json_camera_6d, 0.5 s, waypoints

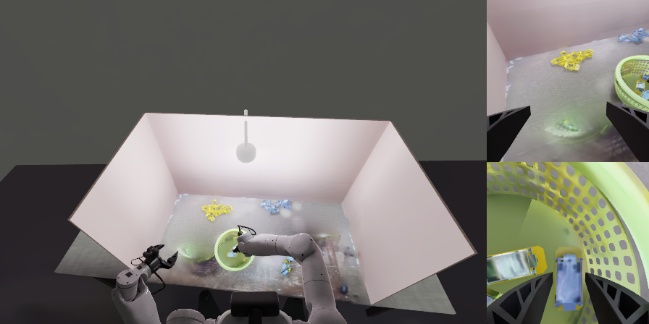R 10 505 1305, -5 39 92, 89 -40 21, 34. L -369 438 1096, 33 -18 93, 92 30 -27, 90. Camera 1322, -2 -68 -73
{"right": {"position": [0.010, 0.505, 1.305], "rotation": [-0.448, -0.833, 0.326, 0.893, -0.396, 0.215], "gripper": 0.034}, "left": {"position": [-0.369, 0.438, 1.096], "rotation": [0.226, -0.937, -0.265, 0.917, 0.297, -0.268], "gripper": 0.090}}

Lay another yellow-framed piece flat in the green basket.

{"right": {"position": [0.008, 0.489, 1.285], "rotation": [-0.522, -0.789, 0.324, 0.850, -0.449, 0.275], "gripper": 0.033}, "left": {"position": [-0.369, 0.438, 1.096], "rotation": [0.226, -0.937, -0.265, 0.917, 0.297, -0.268], "gripper": 0.090}}
